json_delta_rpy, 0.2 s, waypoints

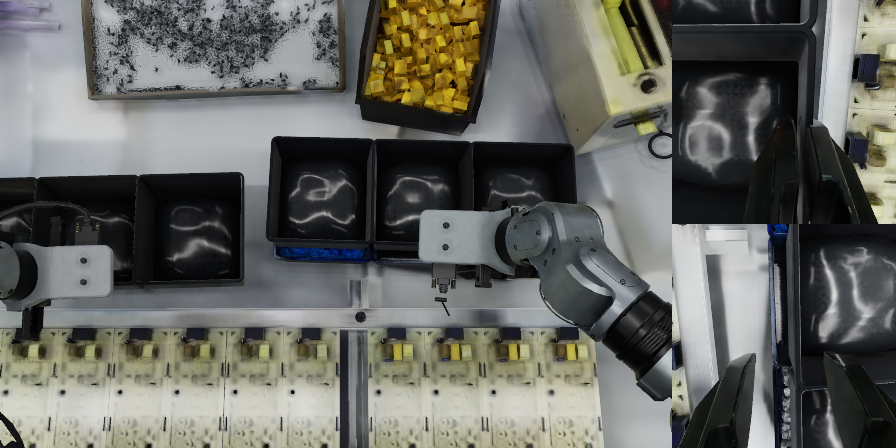R 315 -109 138, 13 36 -92, 99 -4 12, 35. L 266 286 126, 9 -35 -93, -100 -6 -7, 3. Camera 147 8 886, 25 2 -97, 3 -100 -1

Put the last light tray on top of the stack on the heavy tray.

{"right": {"position": {"x": -43.7, "y": -97.6, "z": 9.8}, "rotation": {"roll": 3.4, "pitch": -0.2, "yaw": -1.7}, "grip": 0.45}, "left": {"position": {"x": 11.0, "y": -51.3, "z": 65.1}, "rotation": {"roll": -1.3, "pitch": -1.9, "yaw": -0.3}, "grip": 0.00}}
